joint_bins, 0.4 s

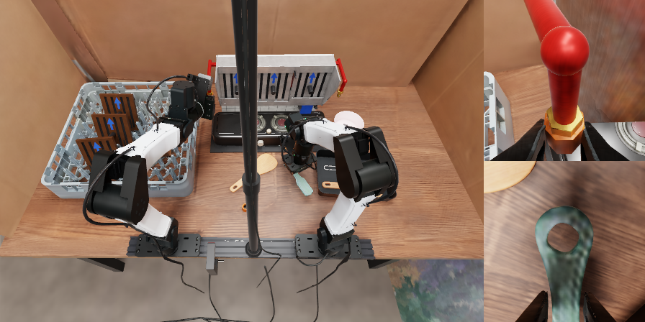R joints 17 97 56 -52 0 -9, 261 -171 53, -1 -1 -100, 44 -90 1, 21. L joints -14 84 53 7 5 3, 440 131 240, 86 -31 -40, -34 -94 0, 22. Camera -196 12 880, 52 1 -86, 1 -100 -1

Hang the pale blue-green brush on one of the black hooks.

130 112 113 150 136 138 0 128 128 128 128 128 128 20
